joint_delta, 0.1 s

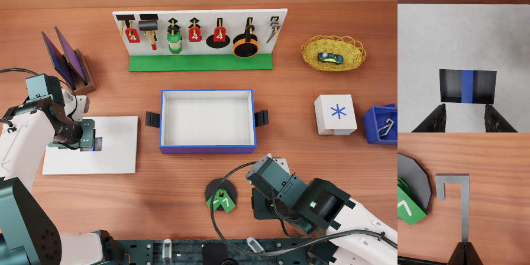R joints 47 59 34 -54 0 45, 120 -119 80, 13 14 -98, 5 -99 -14, 4. L joints 15 92 55 -45 0 15, 286 332 69, 14 4 -99, 2 -100 -4, 33. Camera 56 26 795, 32 1 -95, -1 -100 -1

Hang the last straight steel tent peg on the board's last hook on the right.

R448425525524544442496 L500500500500500500499
